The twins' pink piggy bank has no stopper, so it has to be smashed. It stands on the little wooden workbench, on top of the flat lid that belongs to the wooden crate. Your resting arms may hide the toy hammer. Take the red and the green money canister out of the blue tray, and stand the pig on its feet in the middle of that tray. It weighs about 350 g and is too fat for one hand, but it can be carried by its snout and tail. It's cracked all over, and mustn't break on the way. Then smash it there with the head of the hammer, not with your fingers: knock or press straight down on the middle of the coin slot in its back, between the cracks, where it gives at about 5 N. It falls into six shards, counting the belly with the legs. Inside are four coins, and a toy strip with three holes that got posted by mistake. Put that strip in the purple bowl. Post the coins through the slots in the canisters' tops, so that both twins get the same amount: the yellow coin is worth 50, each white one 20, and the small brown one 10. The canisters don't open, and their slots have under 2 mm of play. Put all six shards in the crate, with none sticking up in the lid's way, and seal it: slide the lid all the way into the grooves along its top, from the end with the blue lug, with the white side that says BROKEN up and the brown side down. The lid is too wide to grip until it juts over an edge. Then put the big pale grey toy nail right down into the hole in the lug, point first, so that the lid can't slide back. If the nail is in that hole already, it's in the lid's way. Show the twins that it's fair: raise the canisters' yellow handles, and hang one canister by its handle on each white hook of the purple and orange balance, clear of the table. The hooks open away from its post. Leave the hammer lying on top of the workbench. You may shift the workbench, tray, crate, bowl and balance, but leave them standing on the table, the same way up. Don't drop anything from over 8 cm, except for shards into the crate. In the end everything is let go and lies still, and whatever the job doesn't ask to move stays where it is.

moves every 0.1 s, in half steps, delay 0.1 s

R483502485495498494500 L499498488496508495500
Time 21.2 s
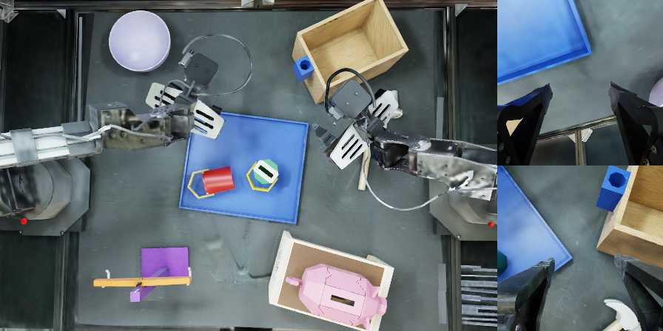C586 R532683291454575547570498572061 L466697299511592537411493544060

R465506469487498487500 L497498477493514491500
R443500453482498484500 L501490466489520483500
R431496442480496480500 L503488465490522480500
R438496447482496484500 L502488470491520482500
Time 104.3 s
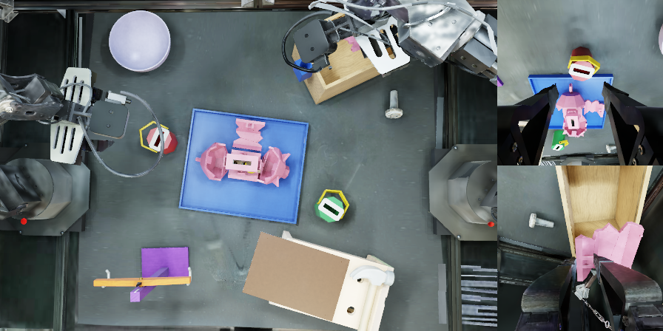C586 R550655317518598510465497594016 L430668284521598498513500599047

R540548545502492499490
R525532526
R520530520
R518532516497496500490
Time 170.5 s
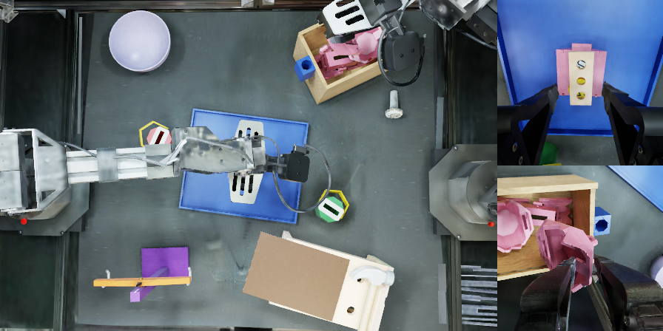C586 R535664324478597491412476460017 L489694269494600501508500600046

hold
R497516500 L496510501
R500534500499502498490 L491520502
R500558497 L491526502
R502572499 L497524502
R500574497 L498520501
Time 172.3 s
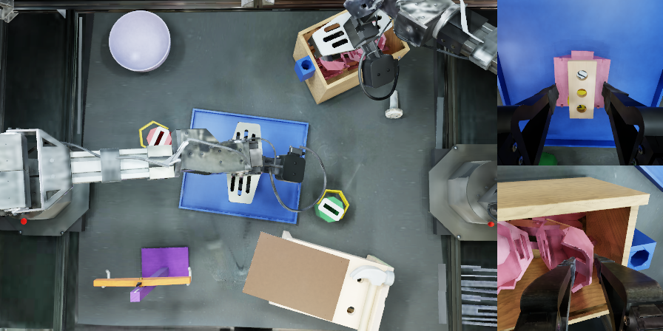C586 R534688325478597491411476461017 L488699269495600501508499600046

R501508494500498500490
R502508496
R501506494
R501506494
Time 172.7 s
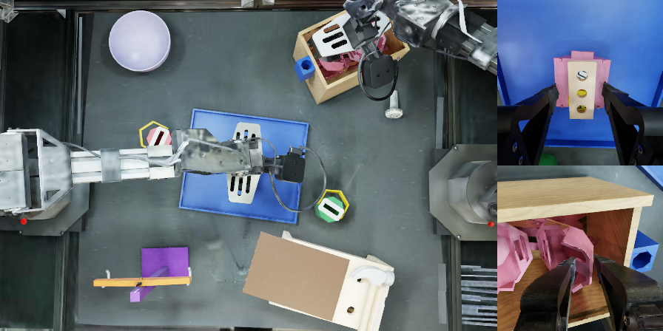C586 R534689325478597491411476460017 L488699269494600501508499600046

R503504495
R503504498
R500504497
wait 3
R503502498
R503502498502500499514 L500500500500500500478
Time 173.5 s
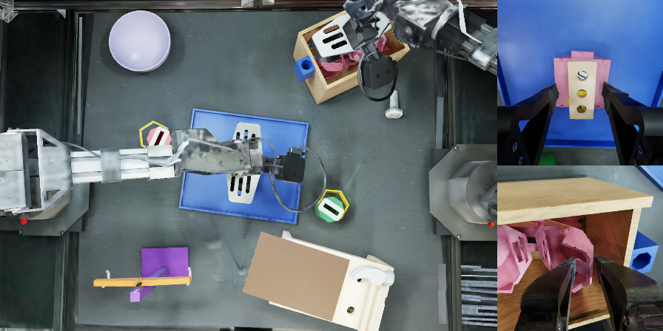C586 R534689325477597491411476460017 L488699269494600501508499600046

R502502499502500499510 L500500500500500500478
R502500499500500500507 L500500500500500500488
R497496500
R496496498
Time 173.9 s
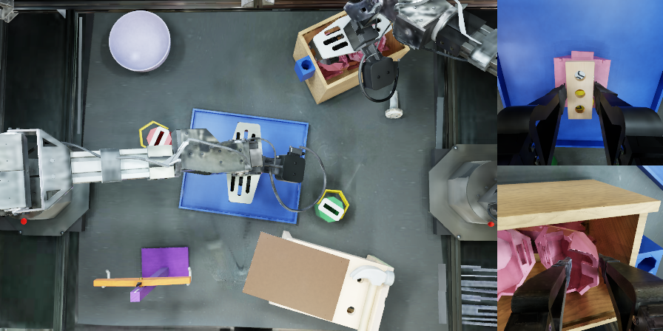C586 R535690325479597491411477460026 L488699269494600501508499600028

hold
hold
hold
hold
hold
R498496501
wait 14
R502470506503500500500 L506478501500500497500
R503440508504500502500 L508458501
R501420502504506502500 L491446517500498497500
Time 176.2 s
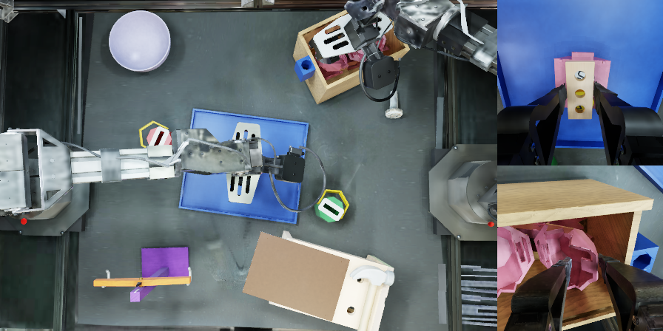C586 R535687325478597491412476460026 L488699269493600501508500600028

R503414498503512500500 L478438533501496494500
R503440498500510500500 L479450535501496494500
R493472485500514497500 L466474547500494497500
R487494477499522496500 L456486555500494497500
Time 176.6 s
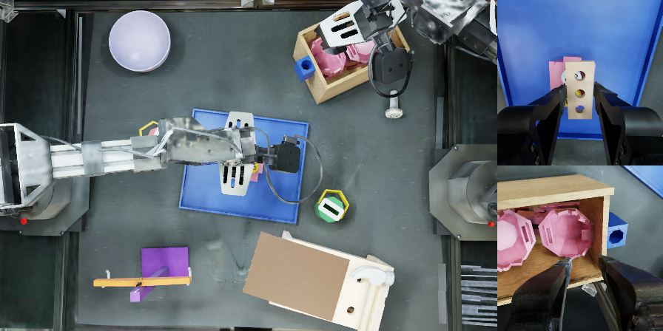C586 R535675324477597494409476465026 L484692273494600501506500600028

R482502471499524496500 L451488561500494497500
R481506469498526494500 L449488568500492497500
R484510470498528494500 L448488566502492499500
R485510471499526493500 L450490562502492499500
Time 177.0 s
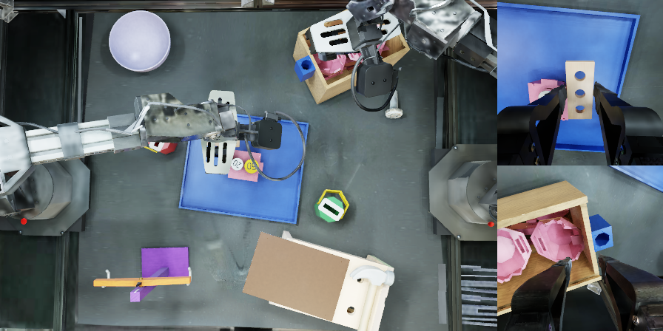C586 R532673320478598497405478480026 L476692283494600500503500600028

R482508471501526494504 L450490560503494498500
R482508471499528496500 L447492565502494499500
R481508472499526496500 L448490564500494497500
R482512471499526493500 L447494565502492499500
